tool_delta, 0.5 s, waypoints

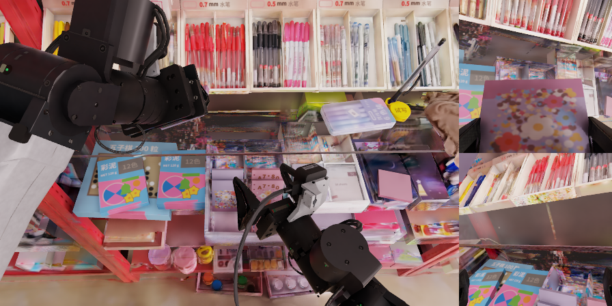R 62 456 269, -46 -1 89, 86 26 44, 97. L -70 346 332, 32 72 62, 91 -42 2, 74. Camera 712, 1 82 58, 100 -1 0

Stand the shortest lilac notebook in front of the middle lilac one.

R589455514540526510501 L516541474464480471494
